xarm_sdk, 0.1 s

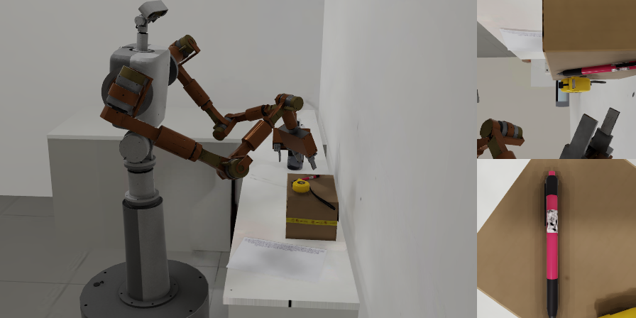R 656 5 226, 35 24 -91, 58 -81 1, 84. L 602 132 194, 0 -87 -50, 100 0 1, 84. Base. Head -10 50. Camera 569 -1910 934, -8 94 -34, 100 9 0
right.set_servo_cartesian([656.5, 4.6, 226.5, 179.5, -25.0, 35.7])
right.set_gripper_position(850)
left.set_servo_cartesian([602.2, 132.0, 193.7, 178.9, 60.3, 88.9])
left.set_gripper_position(847)
base.move(0.0, 0.0, 0.0)
head.move(-10.0, 49.9)

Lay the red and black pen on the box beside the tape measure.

finish()
